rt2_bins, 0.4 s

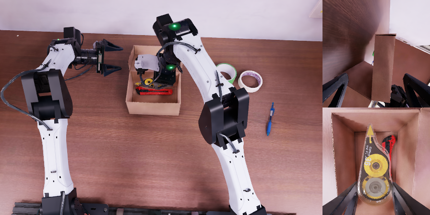R 431 20 133, -2 30 -95, 100 2 -1, 47. L 560 182 85, 24 -92 -30, 45 -17 88, 79. Camera -4 -18 802, 45 3 -89, 5 -100 0

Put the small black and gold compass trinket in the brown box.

0 121 127 83 127 159 131 245 128 128 128 128 128 128 37
